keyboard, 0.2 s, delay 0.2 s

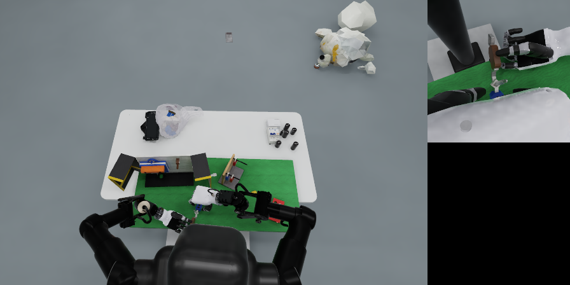R -62 1102 246, -34 84 -43, -90 -16 41, 35, tips -56 111 186, -62 170 204, -63 120 151, -83 124 141, -103 129 132. L -93 1166 190, 97 -24 -8, 24 97 -2, 29, tips 36 112 188, 38 178 198, 43 126 147, 64 131 139, 85 135 132. Camera 1286, 1 88 47, 100 -1 0

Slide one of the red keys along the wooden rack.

R> d42 r11 w11 k7 e11 j6 z7 L> x29
